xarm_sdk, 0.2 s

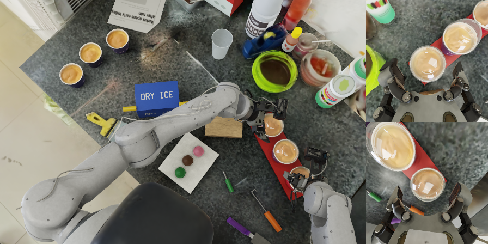R 491 -303 82, 36 12 -92, 30 -95 0, 121. L 600 -119 77, 29 -71 -64, -93 -38 0, 121. Camera 182 -13 1174, 22 15 -97, 56 -83 0
right.set_servo_cartesian([490.6, -302.6, 81.6, -180.0, -22.5, 17.7])
right.set_gripper_position(850)
left.set_servo_cartesian([600.2, -119.4, 76.8, -179.9, -50.3, -67.8])
left.set_gripper_position(850)

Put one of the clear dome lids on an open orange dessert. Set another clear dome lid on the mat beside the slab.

right.set_servo_cartesian([488.9, -303.0, 76.7, -179.8, -22.4, 17.6])
left.set_servo_cartesian([599.3, -119.5, 71.0, -180.0, -50.2, -67.6])
